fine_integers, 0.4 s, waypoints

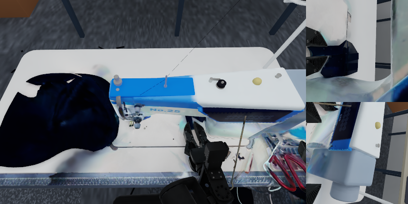R 269 -337 203, 79 20 -58, 27 -96 3, 108. L 353 -96 16, 92 7 -38, 8 -100 0, 21. Camera 157 39 571, 47 1 -88, -1 -100 -1
26918,-33684,20275,-26812,-3959,-13872,10797,35302,-9575,1618,-25747,-934,-17177,2097

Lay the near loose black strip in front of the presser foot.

26918,-33685,20275,-26812,-3959,-13872,10800,34887,-8695,3293,-26175,133,-17592,1336
